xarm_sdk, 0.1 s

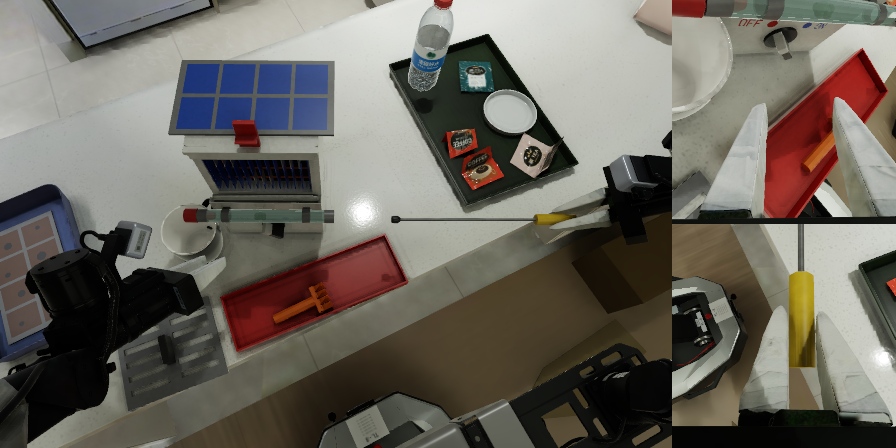R 257 -368 127, 33 72 -61, 91 -42 -1, 16. L 410 142 135, 36 -79 -50, -56 -61 55, 37. Camera 174 48 717, 34 -16 -93, -42 -91 0
right.set_servo_cartesian([257.4, -368.5, 126.6, -179.1, -52.1, 64.3])
right.set_gripper_position(134)
left.set_servo_cartesian([410.1, 141.8, 135.5, 132.3, -41.5, -6.6])
left.set_gripper_position(321)

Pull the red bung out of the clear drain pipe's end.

right.set_servo_cartesian([257.3, -368.5, 126.4, -179.1, -52.1, 64.3])
right.set_gripper_position(0)
left.set_servo_cartesian([424.2, 141.9, 153.8, 130.1, -37.6, 2.8])
left.set_gripper_position(325)
